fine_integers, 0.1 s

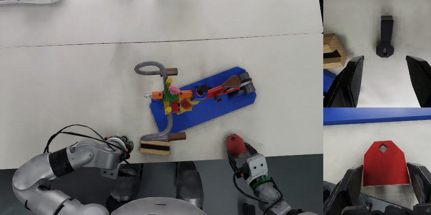R 177 -230 28, 76 34 -55, 41 -91 1, 52. L 191 123 33, 25 -5 -97, 23 97 1, 46. Camera 176 -7 862, 15 2 -99, 3 -100 -1
17707,-22967,2847,-25501,-5485,-13764,5156,19070,12326,3255,3311,28628,-243,4650

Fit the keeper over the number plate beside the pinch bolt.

17700,-22968,2838,-25500,-5488,-13762,1018,19281,12419,2279,3359,28596,-190,4690
